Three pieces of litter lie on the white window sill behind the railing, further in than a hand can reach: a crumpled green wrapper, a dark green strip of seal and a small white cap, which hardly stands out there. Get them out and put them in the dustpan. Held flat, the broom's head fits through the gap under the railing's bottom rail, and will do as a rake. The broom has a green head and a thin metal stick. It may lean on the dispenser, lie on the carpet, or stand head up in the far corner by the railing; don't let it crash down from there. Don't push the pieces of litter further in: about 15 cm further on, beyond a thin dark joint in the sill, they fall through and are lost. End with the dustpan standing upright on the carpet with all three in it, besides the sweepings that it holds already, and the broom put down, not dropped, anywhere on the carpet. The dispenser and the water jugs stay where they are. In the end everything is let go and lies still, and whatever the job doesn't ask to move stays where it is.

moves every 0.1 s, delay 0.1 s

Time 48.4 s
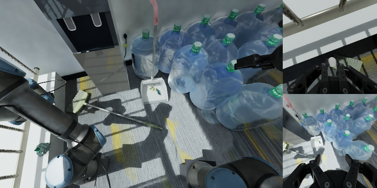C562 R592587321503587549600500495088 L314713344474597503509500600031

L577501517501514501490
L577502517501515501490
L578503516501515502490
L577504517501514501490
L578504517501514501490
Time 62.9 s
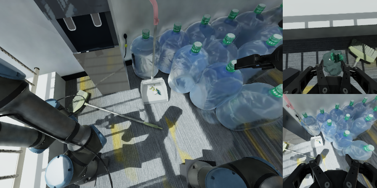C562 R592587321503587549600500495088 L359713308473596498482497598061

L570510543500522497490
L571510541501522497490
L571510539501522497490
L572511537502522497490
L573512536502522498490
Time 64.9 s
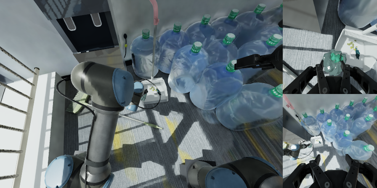C562 R592587321503587549600500495087 L491738374501594533594488532061

L550516531502517502490
L534512522501512502490
L525510515501509501490
L511505507500504501490
L505503503
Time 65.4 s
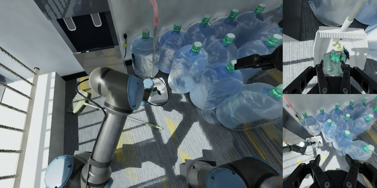C562 R592587321503587549600500495087 L509743386506594535599490511061

L500502500
hold
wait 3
L499506502
L499512504
L498522509
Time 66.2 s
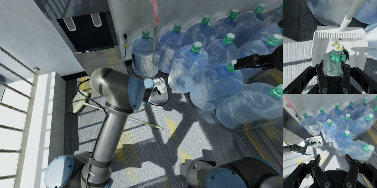C562 R592587321503587549600500495087 L510745386506594535599490510060

L498527512
L498530513
L498530512
L498523509
L498517507
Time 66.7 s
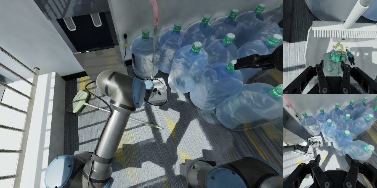C562 R592587321503587549600500495087 L509757391506594535599490510060

L498508503500500500522
L498504502500500500522
L499500500500500500522
L499500500500500500516
hold
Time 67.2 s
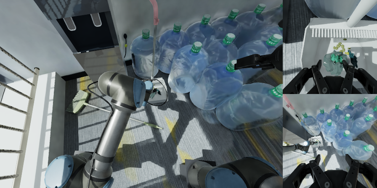C562 R592587321503587549600500495087 L509760393506594535599490510080

hold
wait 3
L501492498
L501483495
L503467490
L505458486
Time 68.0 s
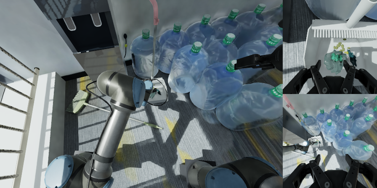C562 R592587321503587549600500495087 L509756391506594535599490510082

L506449479
L506446473
L507444468
L507444467
L506450470
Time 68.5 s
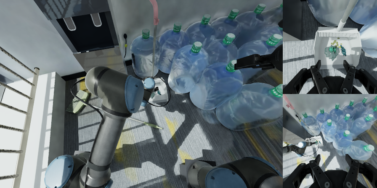C562 R592587321503587549600500495087 L511734380506594535599490510082

L505455473
L504468481
L503477486
L502489494
L501495497
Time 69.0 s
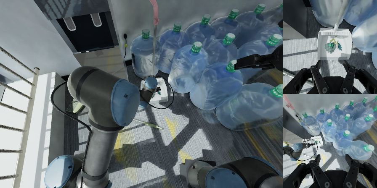C562 R592587321503587549600500495087 L512718371506594535599490510082

hold
hold
hold
hold
hold
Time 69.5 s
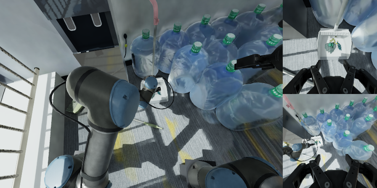C562 R592587321503587549600500495087 L512718370506594535599490510082

hold
hold
hold
hold
hold
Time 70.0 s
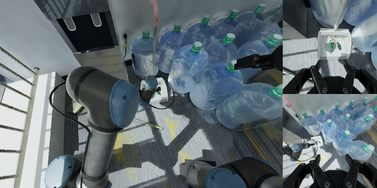C562 R592587321503587549600500495087 L513717370506594535599490510082

hold
hold
hold
hold
hold
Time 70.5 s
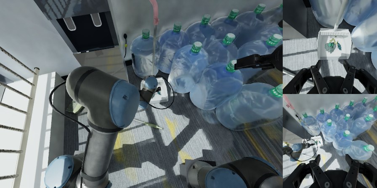C562 R592587321503587549600500495087 L513717370506594535599490510082

done
